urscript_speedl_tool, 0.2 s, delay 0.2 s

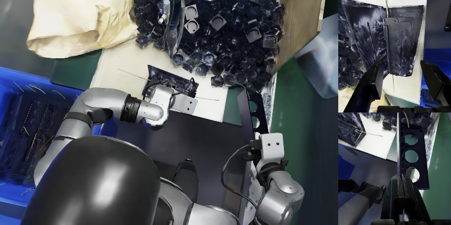R 232 609 53, -5 74 67, 99 -2 10, 2. L -6 672 214, 8 93 35, -36 35 -86, 57. Camera 757, -1 97 23, 100 1 0

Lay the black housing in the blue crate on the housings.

speedl(in_tool([0.065, -0.081, 0.015, 0.30, 0.06, -0.65]), a=5) # right
rq_move(255) # right
speedl(in_tool([-0.030, 0.036, -0.119, 0.06, 0.62, -0.08]), a=5) # left
rq_move(128) # left
